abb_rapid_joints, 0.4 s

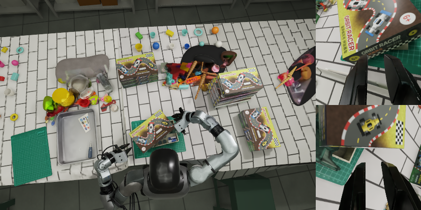R joints -112 -77 99 -3 29 -22 45, 299 -64 113, 17 61 -77, 65 52 55, 17. L joints 29 40 58 -46 -29 10 -80, 150 185 98, 52 -69 -50, -85 -34 -41, 18. Camera 73 41 1074, 30 -2 -95, -3 -100 1
T_ROB_R: MoveAbsJ [-111.6,-77.0,98.5,-3.4,29.2,-21.8,45.2], vmax, fine, tool0;
T_ROB_R: g_MoveTo 17.3;
T_ROB_L: MoveAbsJ [28.9,39.6,58.4,-45.6,-29.3,9.8,-79.5], vmax, fine, tool0;
T_ROB_L: g_MoveTo 18.0;

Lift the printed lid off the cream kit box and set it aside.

T_ROB_R: MoveAbsJ [-108.8,-75.8,99.6,-5.6,25.6,-20.1,39.5], vmax, fine, tool0;
T_ROB_R: g_MoveTo 16.8;
T_ROB_L: MoveAbsJ [27.8,37.1,50.0,-45.0,-22.4,6.0,-76.9], vmax, fine, tool0;
T_ROB_L: g_MoveTo 16.8;
